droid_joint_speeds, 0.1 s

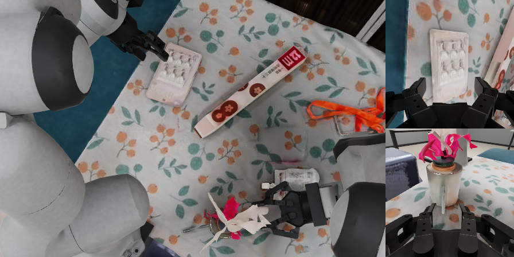R joints 28 25 -19 -150 63 103 136, 206 -45 40, -57 73 -39, 78 62 3, 35. L joints 50 15 -20 -138 -38 131 6, 421 377 76, 9 -57 -82, 13 -81 58, 75. Camera 55 52 1091, 24 13 -96, 49 -87 0

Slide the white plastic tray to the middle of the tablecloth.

[0.03, -0.27, 0.01, 0.13, -0.11, 0.03, -0.15, 0.59, 0.00, 0.03, 0.02, 0.04, 0.02, -0.01, 0.00, 0.12]
